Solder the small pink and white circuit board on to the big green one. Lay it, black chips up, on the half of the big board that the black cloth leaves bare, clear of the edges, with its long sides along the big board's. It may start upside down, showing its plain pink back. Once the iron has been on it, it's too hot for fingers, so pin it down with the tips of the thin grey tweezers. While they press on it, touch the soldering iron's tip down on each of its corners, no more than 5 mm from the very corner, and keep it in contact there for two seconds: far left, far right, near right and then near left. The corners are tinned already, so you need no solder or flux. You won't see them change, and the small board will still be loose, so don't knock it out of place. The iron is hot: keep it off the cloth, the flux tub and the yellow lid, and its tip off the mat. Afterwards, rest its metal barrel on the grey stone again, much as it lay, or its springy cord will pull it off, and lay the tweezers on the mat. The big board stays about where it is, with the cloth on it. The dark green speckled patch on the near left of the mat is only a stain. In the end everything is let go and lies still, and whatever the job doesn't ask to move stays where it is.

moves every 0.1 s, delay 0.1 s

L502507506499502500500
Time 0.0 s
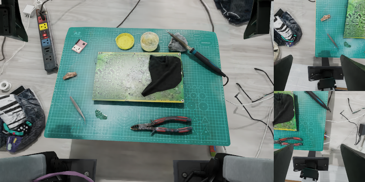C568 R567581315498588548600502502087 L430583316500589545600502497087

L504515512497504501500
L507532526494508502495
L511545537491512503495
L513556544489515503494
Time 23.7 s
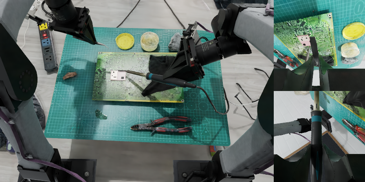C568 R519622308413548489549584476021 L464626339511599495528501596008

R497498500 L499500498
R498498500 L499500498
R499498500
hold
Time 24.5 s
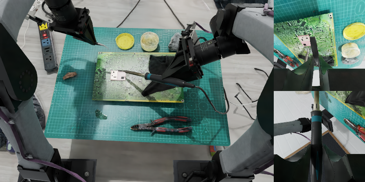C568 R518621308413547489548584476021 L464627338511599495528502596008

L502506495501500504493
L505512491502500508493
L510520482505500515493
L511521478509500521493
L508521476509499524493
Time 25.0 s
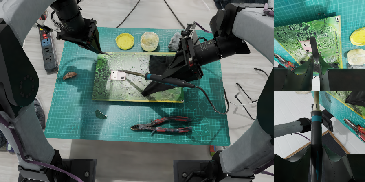C568 R518621308413547489548584476021 L467635334504600494530504595008

L504522479510497525493
L496517489509496520493
L491509497507496515493
L488500505507496509493
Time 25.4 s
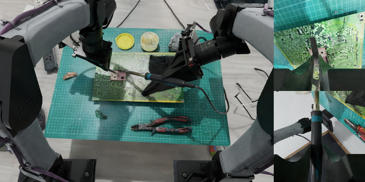C568 R518621308413547489548584476021 L472644324485599498531506595008

L488497508507497506493
L490496507506499504493
L492495506505499503493
L493495506504500503493
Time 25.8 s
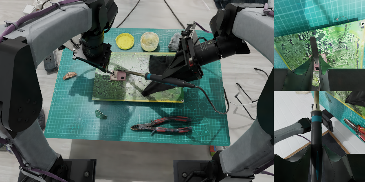C568 R518621308413547489548584476021 L470645325481598500529505595008

L493496506504500503493
R492503498503496500490 L492497506504499503493
R485506496507491499490 L492497506504499503493
R478511497514486498490 L492498507504499503493
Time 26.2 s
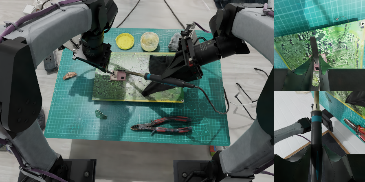C568 R517622308413547488549584478021 L470645325481598501529505595008

R478515500519484498490 L492499507504500503493
R486517506521487497490 L491499506504500503493
R493516510520490497490 L491499506504499503493
R498511508509497496490 L491499505503499503493
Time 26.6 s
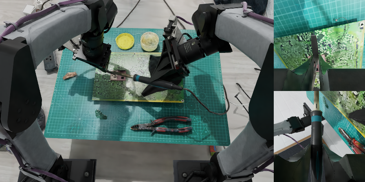C568 R510625309415550485550586502021 L470646325481598501529504596008

R499505502498502495490 L491498505503500503493
R499502500490506495490 L491498505503500503493
R497500500487509495490 L491498505503500503493
R498500500489507496490 L492498505503499503493
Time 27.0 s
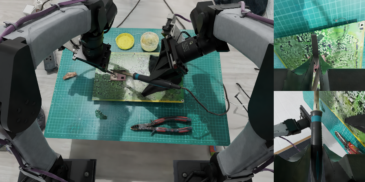C568 R510626310416552487553585501021 L470646325481598502529504596008

R498500500493504497490 L492498505503499504493
R499501499496502497490 L492498505503499504493
R499502499497501497490 L493498504502499503493
R499502499498501498490 L495498503
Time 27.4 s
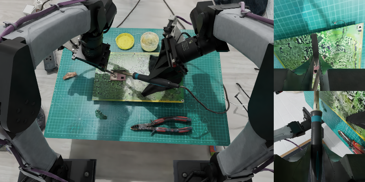C568 R509626310416553487554584494021 L469646326479598503529503596008

L498498501
L501498501
L502498500
L502498500
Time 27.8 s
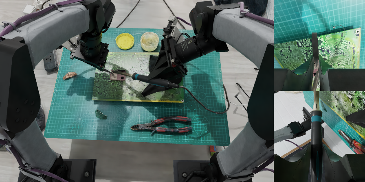C568 R509626310417553487555583492021 L467646326477597504528503596008

L502498500
L502498500
L502498500
L502498501
L502498501
L502498501
L502498501
L502499501
L502499501
L502499501
L502499501
R500498501500501500490 L502500501
R499498502499502500490 L502500501
R499498501498502500490
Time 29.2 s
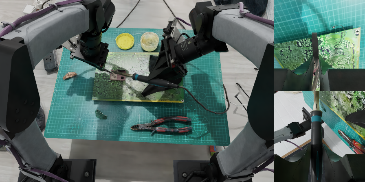C568 R509627310417554487555583492021 L467646326478597504528503596008

R499497500497503500490
R499497500495503499490
R499496500494504499490
R499496500493505499490 L500501501
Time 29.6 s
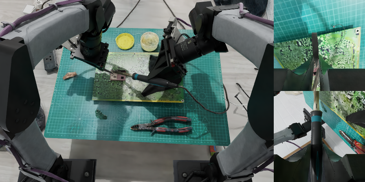C568 R509627310416553487555583489021 L467646326478597504528503596008

R499496501493505498490
R499496500493505498490
R499497500493505498490
R500498500494504498490
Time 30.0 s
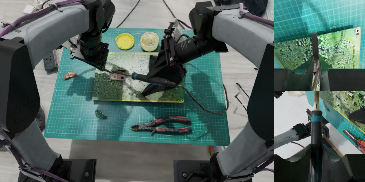C568 R508626311416552487554582482021 L467646326478598504528503596008

R501499500496503497490
R501500500498502497490
R501500500498501497490
R502500500499501497490
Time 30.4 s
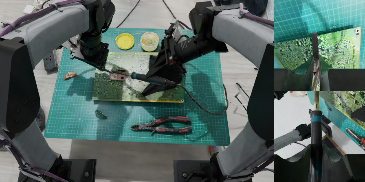C568 R508625311415552487553582478021 L467646326478598504528503596008

hold
hold
R502501501
R502501501
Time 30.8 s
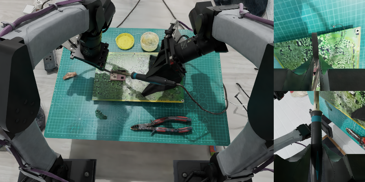C568 R508625311415552487553581477021 L468646326478598504528503596008

R502501501
R502501501
hold
R501501501
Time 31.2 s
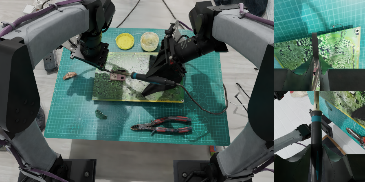C568 R508625311416552488554581477021 L468646326478598504528503596008

hold
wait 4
R500500501500500500490
R501500501
R501500502
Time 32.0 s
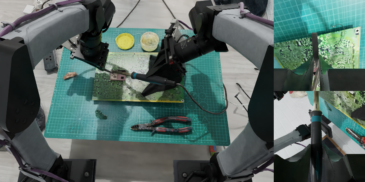C568 R508625311416553488554581477021 L468646327478598504528503596008

hold
R500500501500501501490
hold
hold
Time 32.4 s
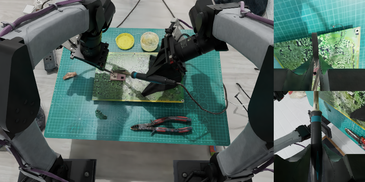C568 R508625311417554488555580478021 L468646327478598504528503596008

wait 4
R500501498
R500502498
R500501498
hold
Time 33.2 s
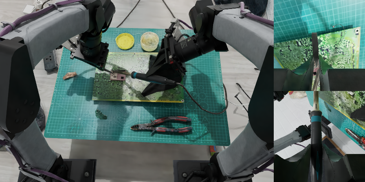C568 R508625311416554488555581477021 L467646327478598504528503596008

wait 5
R500500501499501500490 L500501500
R499499502498502499490 L500502500
R499498501497502499490
R499499501498502499490 L499502499
R500499502 L499502499
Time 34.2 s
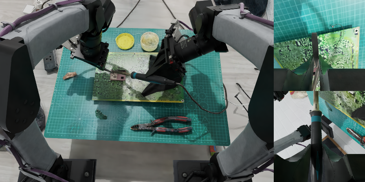C568 R508625311416553488554580475021 L468646327478598504528502596008

L499502499
L499502499
L500502498
L499502498
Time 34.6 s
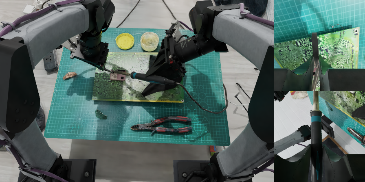C568 R508625311416553488554580474021 L467646327478598504528502596008

R500499501499501500490 L499502498
L499502498
L499502498
L499502498
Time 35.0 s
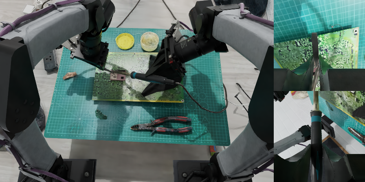C568 R508624311416553488554580473021 L468646327478598505528502596008

L499502498
L499502498
L499502498
L500502499
hold
hold
hold
L500502499
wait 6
R499499501498501500490
R499498501497503499490 L499502499
R499498501497503500490 L499502499
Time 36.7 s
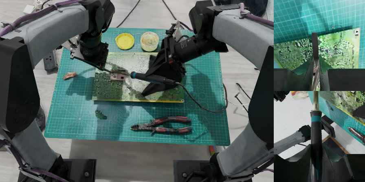C568 R507624311416553488554580472021 L467646327478598504528502596008

R500499501498502499490 L499502499
hold
hold
hold
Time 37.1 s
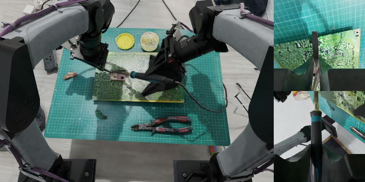C568 R507624311416552489553579469021 L467647327478598504528502596008

hold
R500500500499500500490
hold
hold
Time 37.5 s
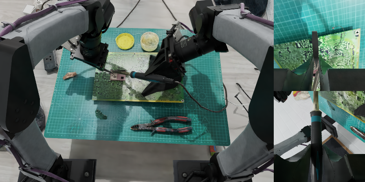C568 R507624311416552489553579469021 L467647327478598504528502596008

L500501500
hold
hold
R500500501500501500490
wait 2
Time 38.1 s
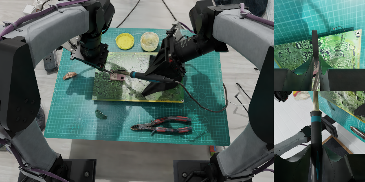C568 R507624311416552489553579469021 L467647327478598504528503596008

hold
hold
L500500500
hold
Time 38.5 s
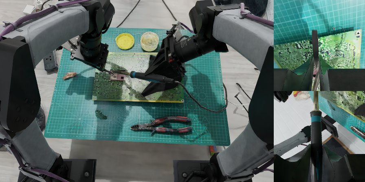C568 R507624311416552489553578468021 L467647327478598504528503596008

hold
hold
R500501500500500500490
hold
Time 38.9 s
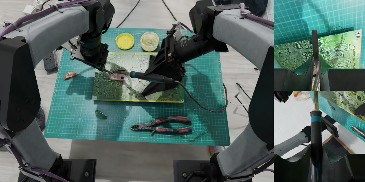C568 R507624311416552489553578467021 L467647327478598504528503596008

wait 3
R502503498509494501490
R504506498518488502490
R505508498524484503490
R505507498525483504490
R503504498519487504490
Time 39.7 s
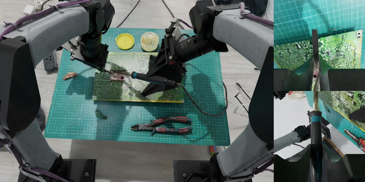C568 R508626311417555489556581483021 L467648326478598504528503596008

R500501499512491504490
R499498499507495505490 L500498501
R497496498504496505490 L500498501
R497495498502497505490 L500498501
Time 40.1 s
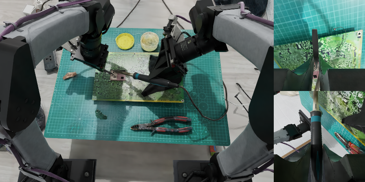C568 R510628311418557489557582496021 L467648326478598504528503596008

R496494498502497505490 L500498501
R496494498501498505490 L500498501
R496494499501499505490 L500498501
R496494499500499505490 L500498502
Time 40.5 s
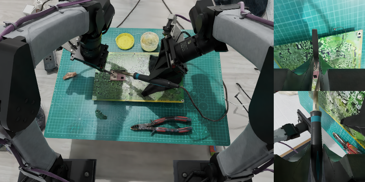C568 R510628311418557489557582499021 L467648326478598503529503596008

R497495499499500504490 L500498502
R497496499 L500498502
R498498499 L501498502
L501499502
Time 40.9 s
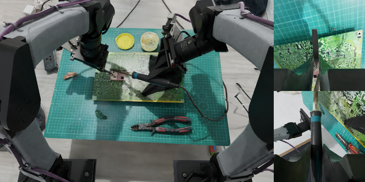C568 R509627311416554489554584500021 L467648326478598503529503596008

L501498502
L500498502
L501498502
R510500503499503500490 L501499502
R520499507498506500490 L501499502
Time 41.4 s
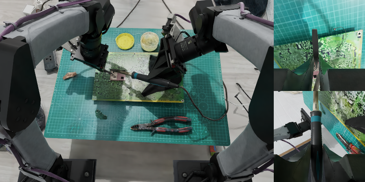C568 R509626311416553489554584500021 L467648326478598503529503596008

R528498505496507500490 L500499502
R530498502497506500490
R522498498498502500490
R514498495499499501490
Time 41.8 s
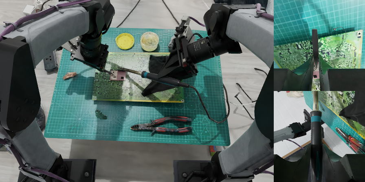C568 R517625311415552492553584488021 L467648326478598503529503596008

R507498498498500500490
R503499502497502500490
R501498504492505499490
R500497505487508498490
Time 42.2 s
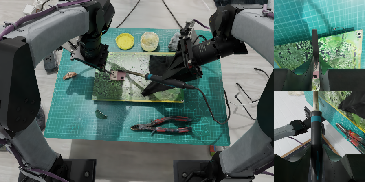C568 R519624309415552491553584485021 L467648326478598504529503596008

R500497505489507499490
R501498505492505499490
R501499505495504499490
R502500505497503499490
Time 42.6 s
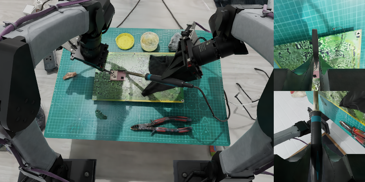C568 R519624309415552490552582476021 L467647327478598504528503596008

R502500505
R502500505
R502501505
R501501504
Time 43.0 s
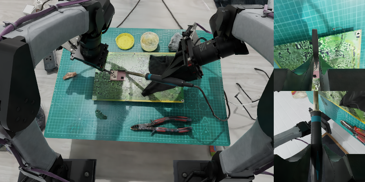C568 R519624309415552491552581473021 L467647327478598504528503596008

R501501503
R500500502
hold
hold
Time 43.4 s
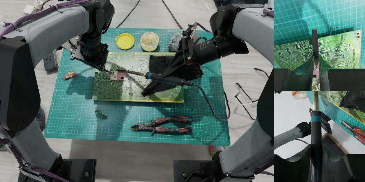C568 R519624310415552491552581472021 L467647327478598504528503596008

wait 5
R499499501497502500490
R498497501495504499490
R498497501493505499490
R498497501492505499490
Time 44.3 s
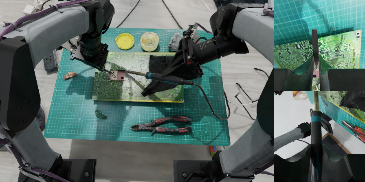C568 R519623310415552491552579468021 L467647327478598504528503596008

R498496501493505500490
R498497500493505499490
R498497500492504499490
R499498500492504499490
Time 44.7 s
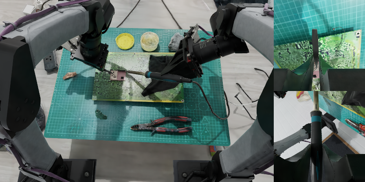C568 R518622311415551492550577461021 L467647327478598504528503596008

R500499500495503499490
R500501499496502499490
R500501498497501499490
R500502498
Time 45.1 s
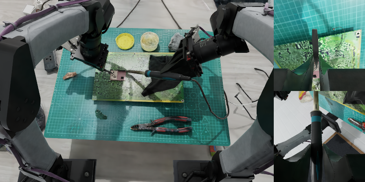C568 R518622311414551492549575456021 L467647327478598504528503596008

R501502498
R501502498
R501502498
R501502498
R501502498
R500502498
R501502498
R501502498
R501502498
R500501499499501499490 L500501500
R500500500498501500490
L500502499
